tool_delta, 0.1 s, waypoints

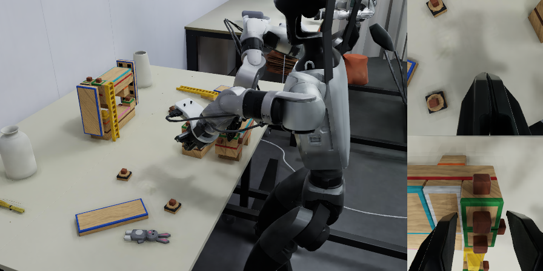R 78 541 967, -18 98 7, -35 0 -94, 41. L -40 506 841, -43 77 48, 74 -1 68, 0. Camera 638, 0 49 87, 100 0 0

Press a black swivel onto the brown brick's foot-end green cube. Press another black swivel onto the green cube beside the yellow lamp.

R500501500500500500501 L500500500500500499500
